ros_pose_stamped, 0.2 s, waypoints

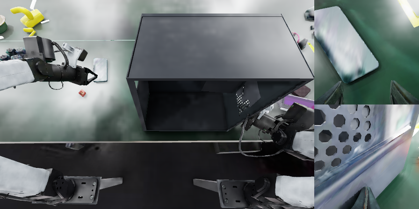R 302 -293 62, 70 65 -29, 66 -74 -6, 0. L 432 305 82, 57 -34 -75, -38 -92 12, 51. Camera 54 6 554, 45 1 -89, 2 -100 0
right_pose: {position: {x: 0.3018, y: -0.2931, z: 0.0621}, orientation: {x: -0.756, y: -0.269, z: -0.549, w: 0.235}}
right_gripper: {position: 0.0000}
left_pose: {position: {x: 0.4315, y: 0.3046, z: 0.0819}, orientation: {x: 0.921, y: -0.162, z: 0.330, w: 0.125}}
left_gripper: {position: 0.0506}

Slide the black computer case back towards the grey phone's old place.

right_pose: {position: {x: 0.3007, y: -0.2950, z: 0.0621}, orientation: {x: -0.756, y: -0.266, z: -0.551, w: 0.232}}
left_pose: {position: {x: 0.4395, y: 0.3048, z: 0.1019}, orientation: {x: 0.912, y: -0.167, z: 0.356, w: 0.116}}
left_gripper: {position: 0.0403}
